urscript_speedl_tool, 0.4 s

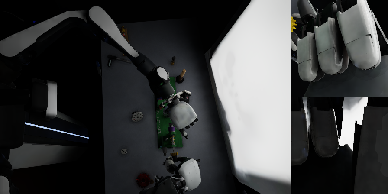R 124 751 -42, -16 70 70, -98 -16 -7, 17, tips 34 94 68, 35 49 73, 22 72 5, 35 72 -11, 50 70 -24. L 146 737 103, -25 86 -45, 54 -26 -80, 89, tips 29 -131 75, 34 -14 79, 19 -71 12, 34 -70 -2, 41 -78 -26. Camera 866, 0 96 29, 100 0 0

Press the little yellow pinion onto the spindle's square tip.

speedl(in_tool([0.000, 0.000, 0.000, 0.00, 0.00, 0.00]), a=5) # right
rq_move(255) # right
set_thumb([0.000, 0.000, 0.000]) # right
set_index([0.000, 0.000, 0.000]) # right
set_middle([0.000, 0.000, 0.000]) # right
set_ring([0.000, 0.000, 0.000]) # right
set_little([0.000, 0.000, 0.000]) # right
speedl(in_tool([-0.052, 0.026, 0.005, -0.15, 0.10, 1.17]), a=5) # left
rq_move(1) # left
set_thumb([0.000, 0.000, 0.000]) # left
set_index([0.000, 0.000, 0.000]) # left
set_middle([0.000, 0.000, 0.000]) # left
set_ring([0.000, 0.000, 0.000]) # left
set_little([0.000, 0.000, 0.000]) # left
